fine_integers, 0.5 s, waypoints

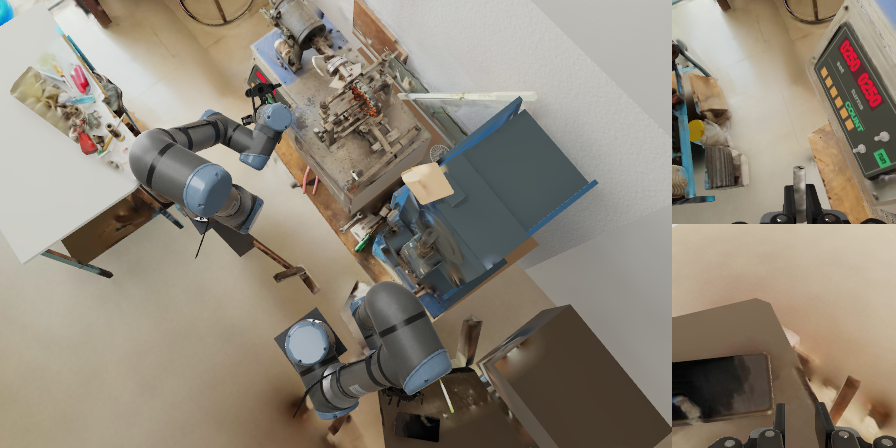R 105 -575 -101, -50 -42 -75, -62 78 -3, 24. L 285 402 53, -3 49 -87, 95 -26 -18, 11. Camera 42 -352 1831, 13 17 -98, 80 -59 0
10520,-57493,-10135,7905,-23182,3343,2374,28542,40205,5314,-21685,-15792,-3809,1080

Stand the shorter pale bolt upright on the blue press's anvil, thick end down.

10487,-57521,-10120,7869,-23207,3294,2363,32178,21332,8166,-24354,-8001,-10903,0
